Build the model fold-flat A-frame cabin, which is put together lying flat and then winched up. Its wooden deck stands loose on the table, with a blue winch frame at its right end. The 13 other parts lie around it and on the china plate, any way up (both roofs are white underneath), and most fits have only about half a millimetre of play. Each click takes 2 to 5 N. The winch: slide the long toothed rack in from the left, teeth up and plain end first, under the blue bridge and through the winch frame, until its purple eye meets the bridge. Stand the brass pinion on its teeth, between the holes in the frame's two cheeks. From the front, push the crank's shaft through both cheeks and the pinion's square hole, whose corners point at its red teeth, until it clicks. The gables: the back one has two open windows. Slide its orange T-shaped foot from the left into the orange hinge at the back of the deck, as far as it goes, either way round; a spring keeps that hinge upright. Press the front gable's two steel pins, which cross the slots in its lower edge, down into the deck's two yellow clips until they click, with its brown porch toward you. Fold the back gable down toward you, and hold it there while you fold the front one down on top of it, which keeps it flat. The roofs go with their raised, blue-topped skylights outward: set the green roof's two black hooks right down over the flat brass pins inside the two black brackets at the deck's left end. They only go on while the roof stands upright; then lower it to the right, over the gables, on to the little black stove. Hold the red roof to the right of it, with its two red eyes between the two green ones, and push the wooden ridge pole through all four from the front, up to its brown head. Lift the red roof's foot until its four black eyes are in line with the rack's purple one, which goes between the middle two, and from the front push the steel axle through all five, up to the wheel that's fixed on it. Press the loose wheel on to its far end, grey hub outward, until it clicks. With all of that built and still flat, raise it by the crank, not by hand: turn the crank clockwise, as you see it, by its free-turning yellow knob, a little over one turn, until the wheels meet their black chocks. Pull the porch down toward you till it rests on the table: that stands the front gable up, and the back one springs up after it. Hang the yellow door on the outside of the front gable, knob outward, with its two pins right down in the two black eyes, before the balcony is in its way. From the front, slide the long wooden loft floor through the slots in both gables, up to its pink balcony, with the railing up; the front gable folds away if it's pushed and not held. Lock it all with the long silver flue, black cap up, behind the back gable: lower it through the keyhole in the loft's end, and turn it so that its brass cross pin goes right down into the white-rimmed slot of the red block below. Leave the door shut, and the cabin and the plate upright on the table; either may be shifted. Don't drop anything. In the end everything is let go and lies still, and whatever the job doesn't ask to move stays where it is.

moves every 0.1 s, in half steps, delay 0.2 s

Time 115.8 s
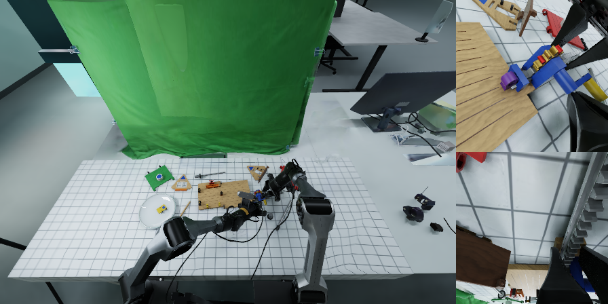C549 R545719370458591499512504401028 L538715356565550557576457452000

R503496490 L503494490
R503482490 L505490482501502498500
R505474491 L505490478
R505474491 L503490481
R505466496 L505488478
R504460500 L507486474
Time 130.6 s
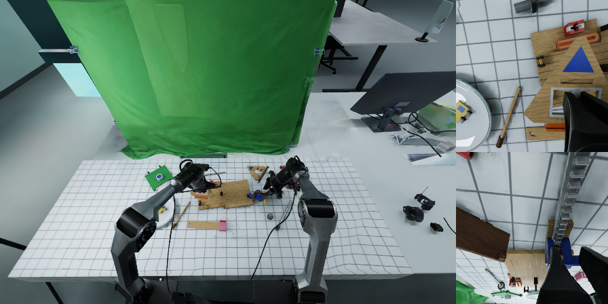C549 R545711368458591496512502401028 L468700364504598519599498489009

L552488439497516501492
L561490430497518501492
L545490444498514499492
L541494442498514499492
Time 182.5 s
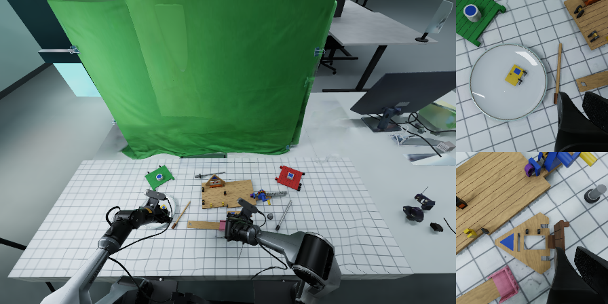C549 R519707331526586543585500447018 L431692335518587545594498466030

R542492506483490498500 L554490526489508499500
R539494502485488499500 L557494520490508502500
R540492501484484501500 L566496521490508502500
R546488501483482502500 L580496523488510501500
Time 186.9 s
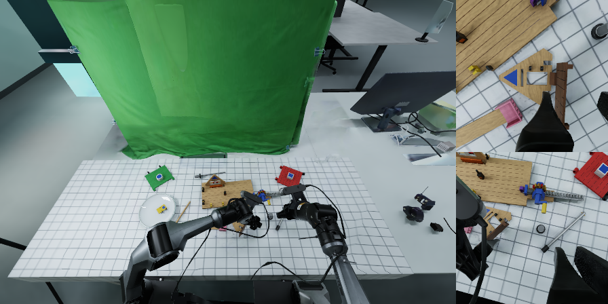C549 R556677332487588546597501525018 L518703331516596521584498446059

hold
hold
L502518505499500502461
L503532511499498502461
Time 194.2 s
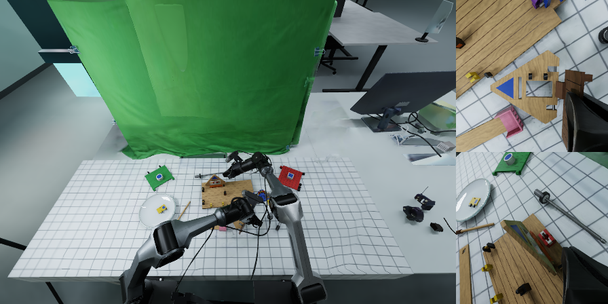C549 R491709393424565508541538583000 L519707334514597522585500447004

R490500472504492502500
R493492470504494502500
R492480471505496503500
R491478473507496504500
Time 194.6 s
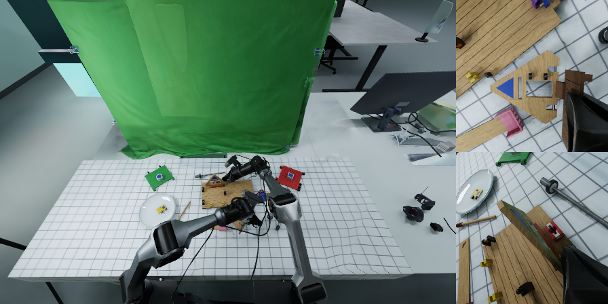C549 R490714389424565503537540584000 L519707334514597522585500447004

R491482473505496503500
R490488472505496503500
R490490472505496503500
R489492474505496503500
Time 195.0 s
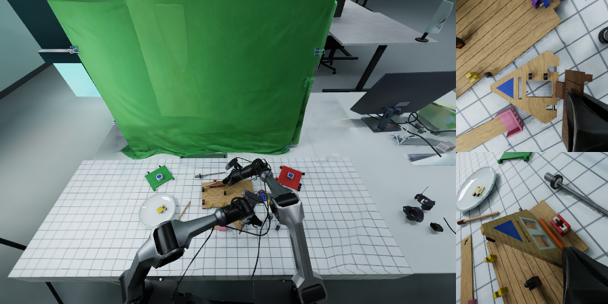C549 R491714386424565504538539584000 L519707334514597522585500447004

R489492474505494503500
R489488483505496503500
R488488485505496503500
R488490485505496503500
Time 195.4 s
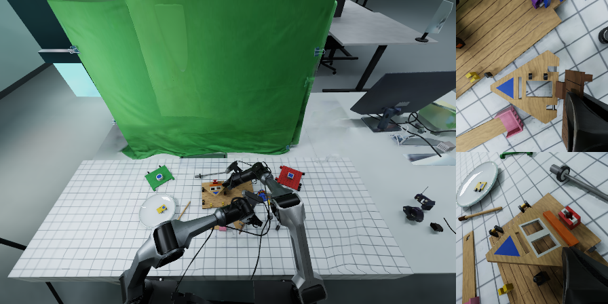C549 R491716382424565504538539584000 L519707334514597522585500447004

R488492485505496503500
R489494486504494502500
R489496487504494502500
R490496488504496502500
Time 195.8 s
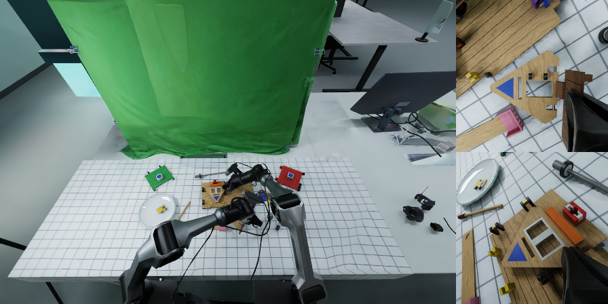C549 R490718380424564505538539584000 L519707334514597522585500447004

R489494490
R489494490
R489494490
R489494490
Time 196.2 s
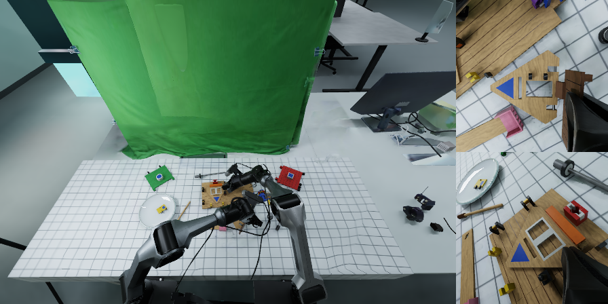C549 R490718380423564505538538584000 L519707334514597522585500447004

R489494490
R489494490
R491494491
R495494493
R499494497
R500496500
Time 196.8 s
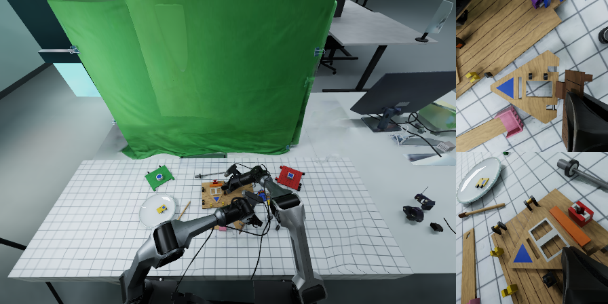C549 R489718379423564505537538585000 L519707334514597522585500447004

R502496501
R502496501
R502496501
R500496500
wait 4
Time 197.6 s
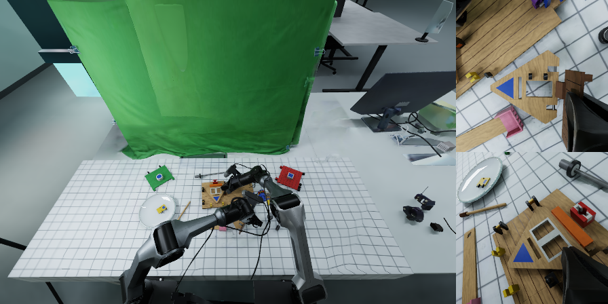C549 R489718379423564504536538585000 L519707334514597522585500447004

L472482497506514501497
L445466494512526504497
L431460494517538506497
L432464501521540507497
L436474507523542507497
L439480509522542509497
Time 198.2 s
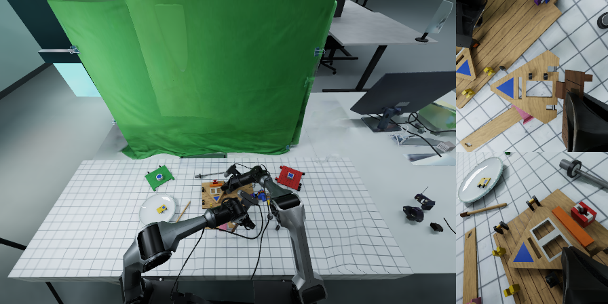C549 R489717378423564504536538585000 L511701332515596524576504435004

L443488511522542509497
L444492512521542511497
L447496515521542511497
L449500516521542511497
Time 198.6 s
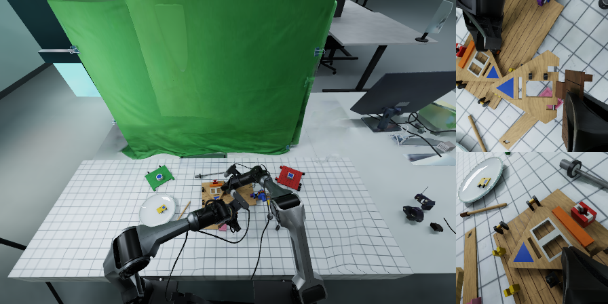C549 R489717378423564504536538585000 L500696332517594530559515421004

L453504521521542511497
L456508524523540512497
L460516538522540514497
L465524547522540514497
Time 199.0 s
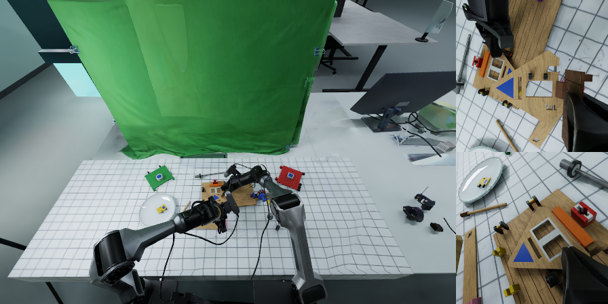C549 R489717378423564504536538585000 L490696334519592535539526412004

L476528551519532512497
L487528547514526507497
L496528543511518506497
L498532535506514505497
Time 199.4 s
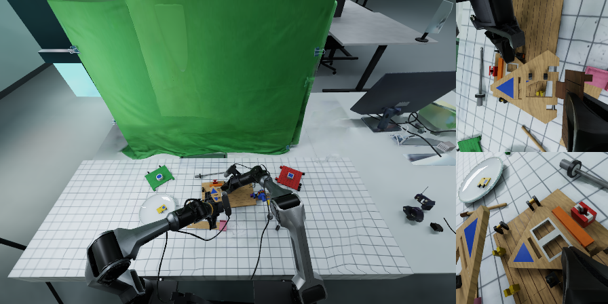C549 R489717378423564504536538585000 L484698341520589541519537409004

L499532524504510505497
L501532516503506504497
L502532510
L503534508
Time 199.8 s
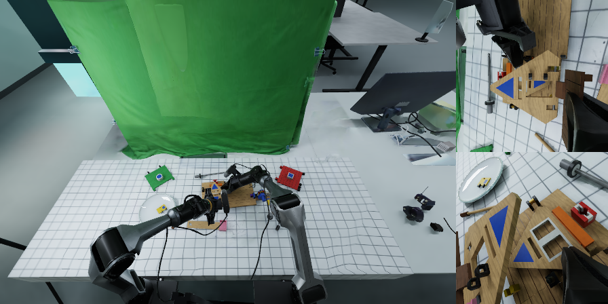C549 R489717378423564504536538585000 L483700347521588543513541410004

L501534507
L501534507
L500530504
L501524503
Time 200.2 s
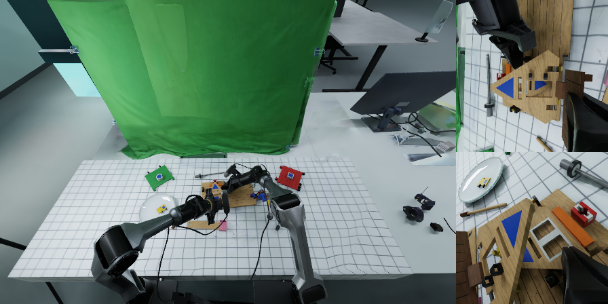C549 R489717378423564504536538585000 L483703348521587544511542410004

L502520501
L502518501
L502518501
L502518501
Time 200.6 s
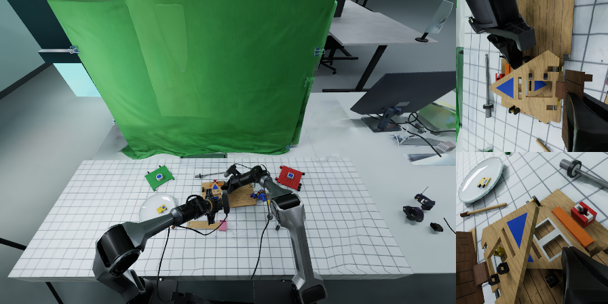C549 R489717378423564504536538585000 L483704348521587544511542410004

L500514500
L500508500
hold
hold
